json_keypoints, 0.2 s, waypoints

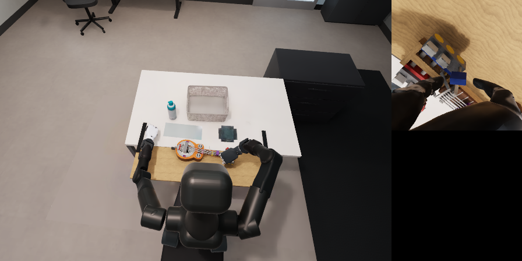R 421 -158 87, 20 2 -98, -65 75 -12, 36, tips -16 91 168, -16 150 178, -33 104 137, -39 104 115, -53 104 115. L 620 396 23, 26 16 -95, 91 -39 18, 28, tips 42 107 148, 41 162 146, 50 116 106, 63 116 91, 86 113 82. Camera -88 29 1286, 52 3 -86, 8 -100 2
{"right": {"points": [396.9, -160.4, 204.2, 439.4, -179.2, 90.1, 403.0, -137.3, 83.3], "thumb": [-15.7, 91.3, 168.2], "index": [-16.0, 149.7, 178.0], "middle": [-33.4, 104.4, 136.7], "ring": [-38.9, 104.2, 115.3], "little": [-53.5, 103.9, 114.7]}, "left": {"points": [589.2, 376.4, 137.5, 641.8, 386.6, 27.5, 598.1, 405.1, 18.9], "thumb": [41.5, 106.8, 148.2], "index": [41.5, 162.4, 145.5], "middle": [49.9, 116.3, 106.3], "ring": [62.6, 115.7, 91.1], "little": [85.6, 113.3, 82.0]}}

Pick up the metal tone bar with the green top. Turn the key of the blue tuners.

{"right": {"points": [397.2, -160.6, 202.4, 441.7, -181.3, 88.6, 400.9, -135.1, 81.1], "thumb": [-15.6, 91.8, 168.1], "index": [-15.9, 149.0, 177.9]}, "left": {"points": [590.4, 376.0, 135.6, 642.1, 386.6, 25.3, 599.8, 404.5, 17.1]}}
